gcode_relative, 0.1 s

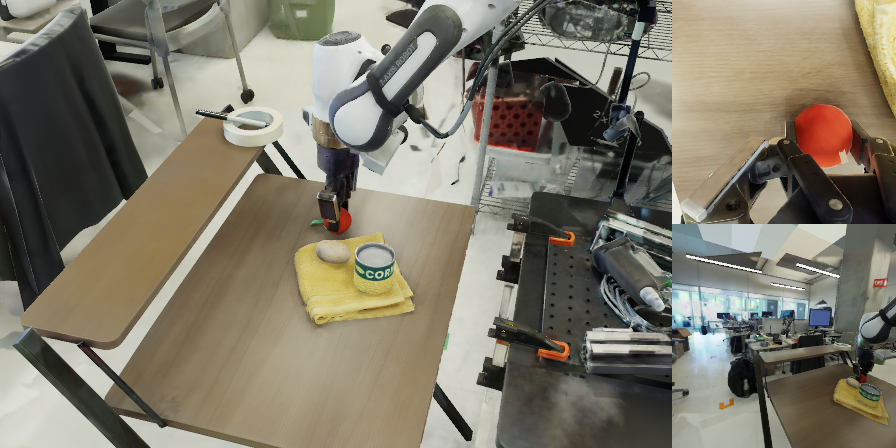R 672 -124 26, 0 1 -100, 0 100 1, 46. Camera 326 907 812, 26 -76 -59, -95 -32 0

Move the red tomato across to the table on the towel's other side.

G91 G1 X0.0 Y0.3 Z2.0 A0.0 B-0.1 C0.0 S5.0
